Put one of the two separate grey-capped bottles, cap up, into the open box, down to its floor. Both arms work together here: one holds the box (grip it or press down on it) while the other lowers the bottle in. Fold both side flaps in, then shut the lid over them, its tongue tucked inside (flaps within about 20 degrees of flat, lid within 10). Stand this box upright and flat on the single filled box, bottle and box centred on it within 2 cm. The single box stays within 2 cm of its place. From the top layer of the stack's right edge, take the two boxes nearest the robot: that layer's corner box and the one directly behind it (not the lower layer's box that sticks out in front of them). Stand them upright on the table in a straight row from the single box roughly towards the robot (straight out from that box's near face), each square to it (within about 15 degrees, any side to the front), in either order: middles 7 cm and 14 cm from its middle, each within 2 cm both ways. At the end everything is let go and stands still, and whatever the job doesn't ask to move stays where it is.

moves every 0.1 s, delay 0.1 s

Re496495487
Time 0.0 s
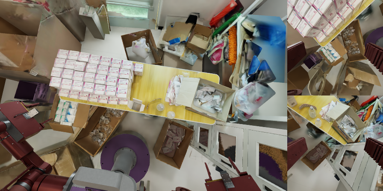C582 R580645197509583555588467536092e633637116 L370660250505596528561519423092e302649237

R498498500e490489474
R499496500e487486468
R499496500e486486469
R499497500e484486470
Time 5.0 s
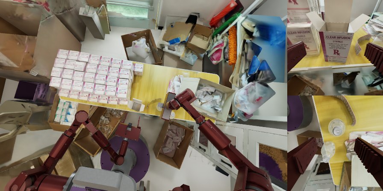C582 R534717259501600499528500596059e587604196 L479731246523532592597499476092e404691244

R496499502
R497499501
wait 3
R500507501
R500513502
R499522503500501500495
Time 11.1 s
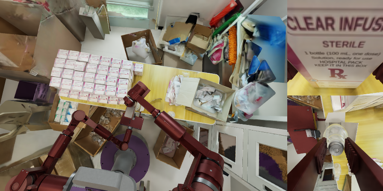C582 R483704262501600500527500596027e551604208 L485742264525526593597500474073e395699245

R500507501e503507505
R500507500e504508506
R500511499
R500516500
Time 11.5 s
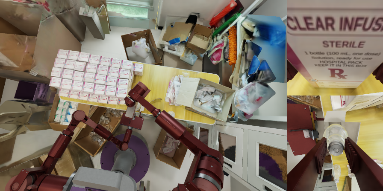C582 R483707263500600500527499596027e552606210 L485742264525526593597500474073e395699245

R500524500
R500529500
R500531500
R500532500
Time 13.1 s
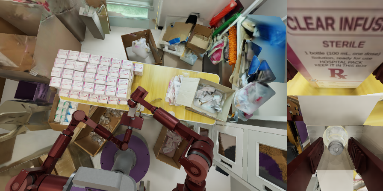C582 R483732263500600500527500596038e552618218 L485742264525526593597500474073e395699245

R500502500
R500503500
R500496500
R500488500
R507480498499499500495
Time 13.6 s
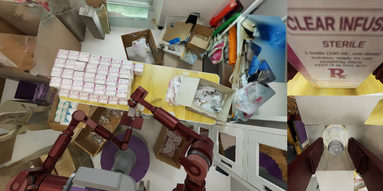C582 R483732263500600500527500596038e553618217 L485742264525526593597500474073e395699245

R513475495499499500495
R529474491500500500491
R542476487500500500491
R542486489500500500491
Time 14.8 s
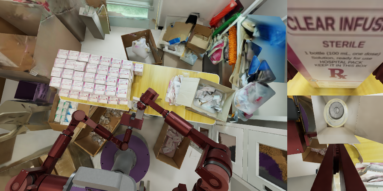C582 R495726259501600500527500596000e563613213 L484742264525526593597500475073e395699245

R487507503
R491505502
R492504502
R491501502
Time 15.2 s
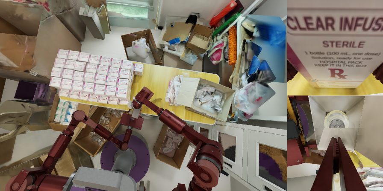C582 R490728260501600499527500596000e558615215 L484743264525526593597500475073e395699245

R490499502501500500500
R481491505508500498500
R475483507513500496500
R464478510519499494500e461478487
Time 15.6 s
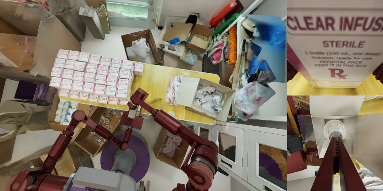C582 R484726263503600507528493596000e551613214 L484743264524526593597500475073e395699245

R456477512523499493500e450480484
R459489509519498494500
R470502508515498495500
R490512502511499497500
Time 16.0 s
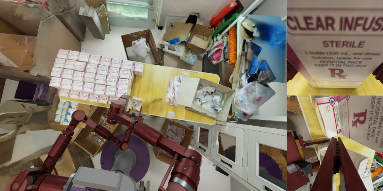C582 R467720267510593534525464590000e534606209 L484743264524526593597500475073e395699245

R506517497507499498500e499507505
R521511494500500499500e525510512
R528504492495500501500
R526504493486500504500
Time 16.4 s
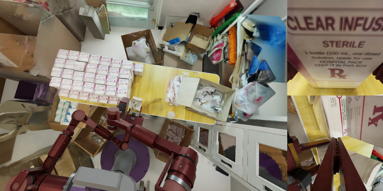C582 R471725265511591540524458588000e535608210 L484743264525526593597500475073e395699245

R519507495478500506500
R514508497478502507500e539537522
R510508497481502506500e529536519
R508506498486501504500
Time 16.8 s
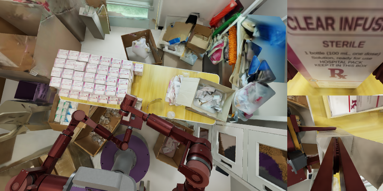C582 R479727263505599514525485596000e550617217 L485743264525526593597500474073e395699245

R507504498489501503500
R507502498493500502500
R508501498497500501500
R507489499
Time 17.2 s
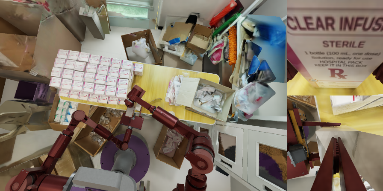C582 R481728263501600500526499596000e555623220 L485743264525526593597500474073e395699245

R505479500
R505467502
R506460502
R504468501
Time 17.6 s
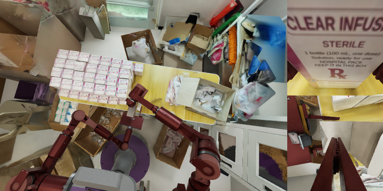C582 R484719262501600499526500596000e557620218 L485743264525526593597500474073e395699245

R503479501
R501490501
R500498500
hold
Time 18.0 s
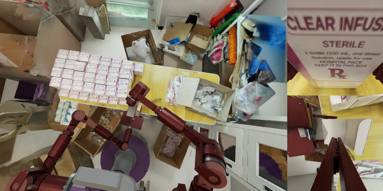C582 R485711263501600500527500596000e558616216 L485743264525526593597500474073e395699245

hold
R502500506
R504500512
R508500525
R511500536
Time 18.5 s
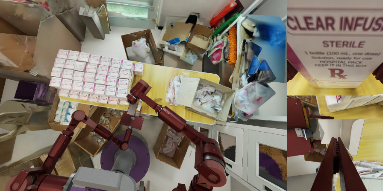C582 R486711267501600500526500596000e558618216 L485743264525526593597500474073e395699245

R510502536
R509505531
R505516517
R501526505
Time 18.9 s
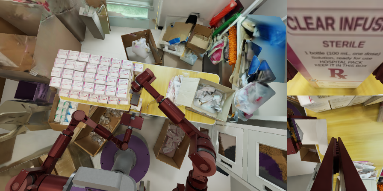C582 R490712281501600500527500596000e555623220 L485743264525526593597500474073e395699245

R497520490
R495511480
R492505474
R492502473
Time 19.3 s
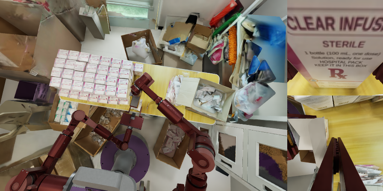C582 R488720276501600500527500596000e556625220 L485743264525526593597500474073e395699245

R493504475
R495507478
R496509483
R497509488
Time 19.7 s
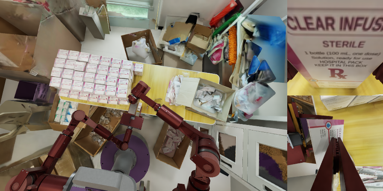C582 R485722266501600499526500596000e558622219 L485743264525526593597500474073e395699245

R498509492
R499508496
R499507498
R499507498
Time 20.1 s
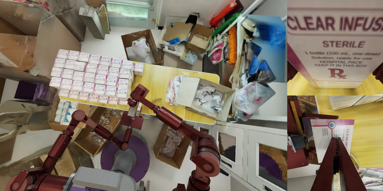C582 R485725263501600500526500596000e558622219 L485743264525526593597500474073e395699245

R500507499
R500506499
R500503499
hold
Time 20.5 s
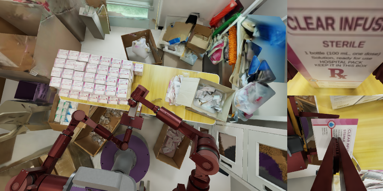C582 R485728262501600500527500596000e558623219 L485743264525526593597500474073e395699245

hold
hold
R503494500
R505488500
R514476499500500500507 L500500500500500500514
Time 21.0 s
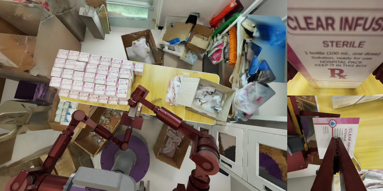C582 R485727262501600500527500596000e560622219 L485743264525526593597500474073e395699245

R523466499500500500507 L500500500500500500513
R541468499500500500520 L500496500494500502505
R555474498500500501518 L499492500488499503500e490501503
R561476498500501501523 L499484499478498505500e488498505
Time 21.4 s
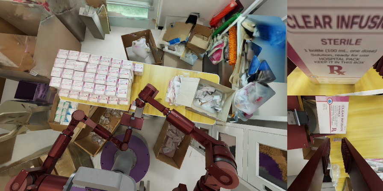C582 R498715261501600499526500597019e570616213 L485742263524532592597500474086e394699245

R562477497500501500518 L499481498469497507500
R562477497501500500523 L501482497475497505500
R561477497501500500518 L500488498483498504500
R561477497500501500523 L500495499491499502495
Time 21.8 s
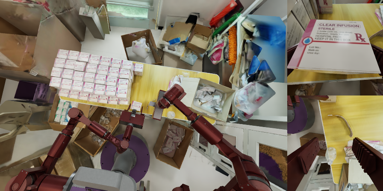C582 R524705260500600500526500597055e589612201 L484735263517564575597500478086e391696247

R561478497500501500518 L500498500498500500495
R555480498500501501518 L500500500500500500491
R547483498500500501513 L500500500500500500491
R532489498500500500508e512495482 L500500500500500500491
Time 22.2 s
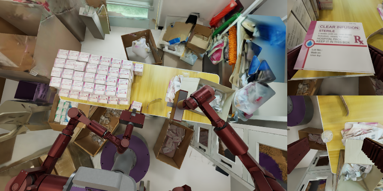C582 R547697259500600499526501597086e602611190 L484734263516567572598499478075e391696247

R520493499500501500505e506495488 L500500500500500500491
R509496500 L500500500500500500491
R502499499 L500500500500500500495
L500500500500500500495
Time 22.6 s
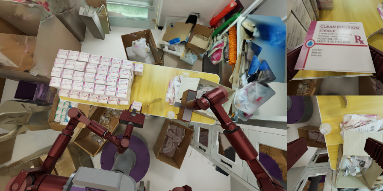C582 R555694259500600499526501596092e605610185 L484734263516567572598499478074e391696247

L500500500500500500495
L500500500500500500506
L501493501
L501486501
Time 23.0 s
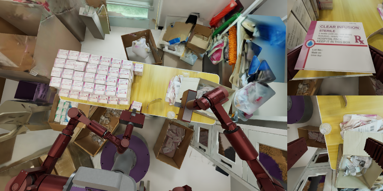C582 R555694259500600499526501596092e605610185 L484734262516568572598499478074e391695248

L502469504
L504454507
L505443515
L505438522
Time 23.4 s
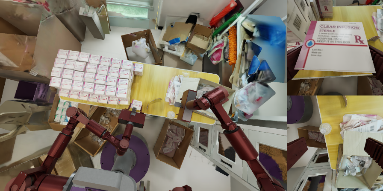C582 R555694259500600499526501596092e605610185 L485720265516568571598500478074e393688249

L505448534501499500500e499458510
L506461542500498500500e496461508
L505478555500495500500
L505492564501494499500
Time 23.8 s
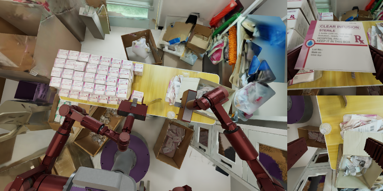C582 R555694259500600499526501596092e605610185 L488701280515568572598500480074e393674252

L505499567501494499500
L505500567500494500500e504484500
L505499567500494500500e510481497
L505498567501494500500
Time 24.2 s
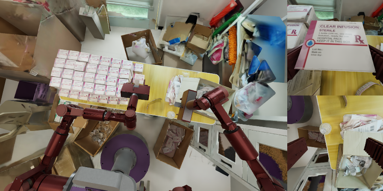C582 R555694259500600499526501596092e605610185 L489701309509568573599499489074e394669252

L505502559500495500500
L505505551500497500500
L504505534
L503505521e509493495
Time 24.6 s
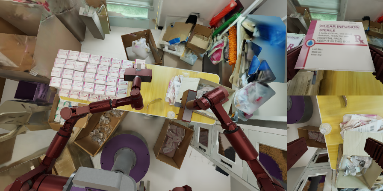C582 R555694259500600499526501596092e605610185 L491702332504568574600499495074e402666249

L502503509e504493498
L500499502
hold
hold
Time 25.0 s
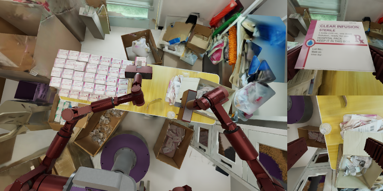C582 R555694259500600499526501596092e605610185 L492703336504567574600499495074e404664248

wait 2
L498503501
L496507502500499500500
L496509503
L497510502
L498508501
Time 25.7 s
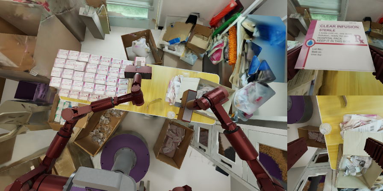C582 R555694259500600499526501596092e605610185 L490705336504567574600500496074e403665248

L499507500e498495501
L500504500500499500514e500493500
L500501501500499500506
hold
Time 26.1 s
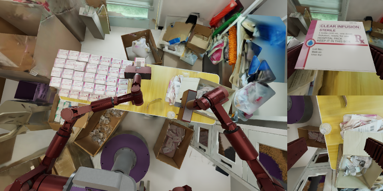C582 R555694259500600499527501596092e605610185 L490708337503567574600500496081e402665249

hold
hold
hold
L500493498
L500486496
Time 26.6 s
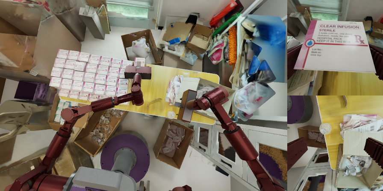C582 R555694259500600499527501596092e605610185 L490708337503567574600500496079e403664249

L498473490
L497463484
L491468469501501501513
L483477456501501502513e474478510
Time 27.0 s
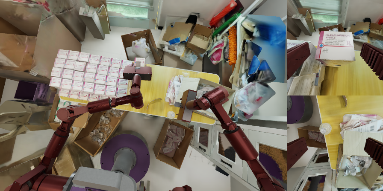C582 R555694259500600499527501596092e605610185 L489696330503567574600500496083e400658250

L473491448500501504500e469483512
L466498444500501506500
L464503442501502506500
L464504443501502506500
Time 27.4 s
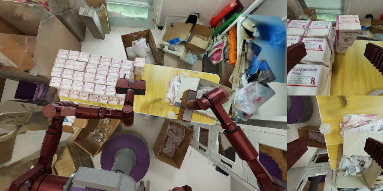C582 R555694259500600499527501596092e605610185 L478693307500567574600506494092e389653254

L468504448500502506500
L472503453500502505500
L480502468500501503500
L488501480
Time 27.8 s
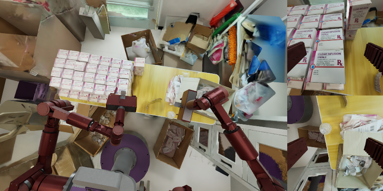C582 R555694259500600499527501596092e605610185 L466694286497566575599514492092e382653256

L495501491
L499500498
hold
hold
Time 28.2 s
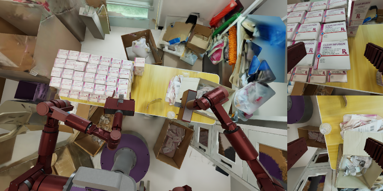C582 R555694259500600499527501596092e605610185 L464694283497567575599514492092e382653256

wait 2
L499505500501500504500
L499511500501499507500
L499516501501499510500
L498518501501499511500
L499515500501499507500
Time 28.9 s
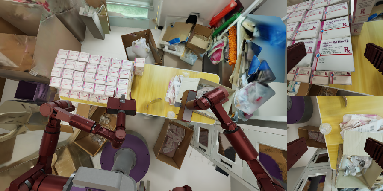C582 R555694259500600499527501596092e605610185 L463699283489565575597525493092e386654255

L501510499
L503507500500500500500
L505506500499500498500
L505508499499500490500
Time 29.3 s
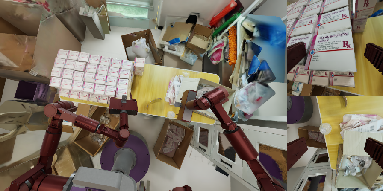C582 R555694259500600499527501596092e605610185 L463703283485564575596529494092e388656254

L504510499499500483500
L502509500499500484500
L500508501499500488500
L497504501499500494495
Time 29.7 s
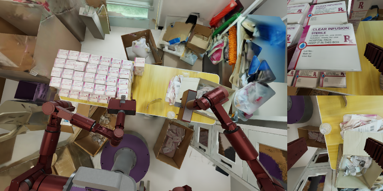C582 R555694259500600499526501596092e605610185 L465707283499566575599509494092e381660256

L494502500499500498495
L495500500500500499492
L495500501500500499492
L497500501500500499492
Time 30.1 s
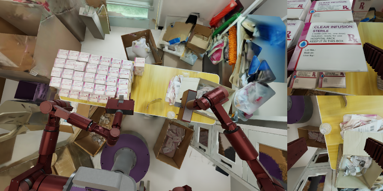C582 R555694259500600499526501596092e605610185 L463707283501567574600505494081e377662257

L499500500500500499492
L500500500500500500492
L500500500500500500492
L500500500500500500492
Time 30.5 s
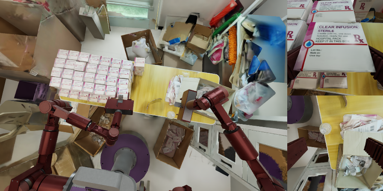C582 R555694259500600499526501596092e605610185 L463707283502567574600504494069e376663257

L500500500500500500492
L500500500500500500492
L500500500500500500494
L500500500500500500495
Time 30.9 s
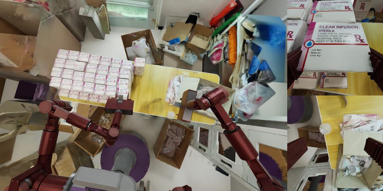C582 R555694259500600499526501596092e605610185 L463707283502567574600504494064e376662257

L500500500500500500495
L503495497500500500495
L505491495500500500506
L518493495500500499500
L531496495501499498500
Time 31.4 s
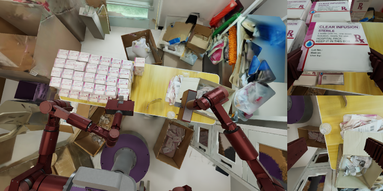C582 R555694259500600499526501596092e605610185 L465706282502567574600504494063e379662257

L542500495501498498500
L547503496501498498500
L535510504501499498500
L522517513
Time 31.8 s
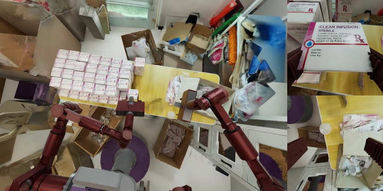C582 R555694259500600499526501596092e605610185 L482706281503566575600501496063e393662253

L508528528
L501537537
L498538535
L498536530
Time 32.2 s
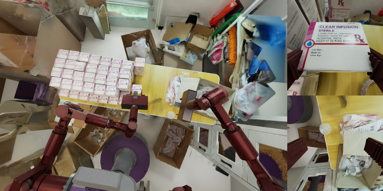C582 R555694259500600499526501596092e605610185 L485718293503566575600500496063e394666252

L499527518
L499517508
L499508502
L500502500
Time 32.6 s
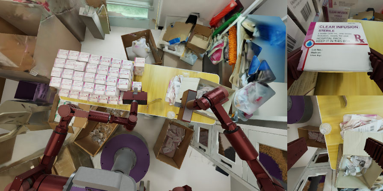C582 R555694259500600499526501596092e605610185 L485729299503566575600500496063e393672253

hold
hold
L500505501
L499510502
L499511502
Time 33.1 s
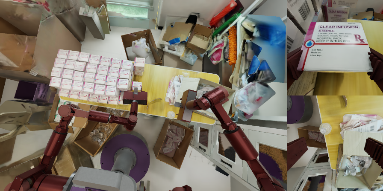C582 R555694259500600499526501596092e605610185 L485730300503566575600500496063e393672253

L499511502
L500509501
L500507500
L501504500500500500514
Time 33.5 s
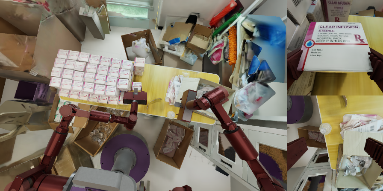C582 R555694259500600499526501596092e605610185 L484734300503566575600500496063e392674252

L501502500500500500513
L501501500500500500505
hold
hold
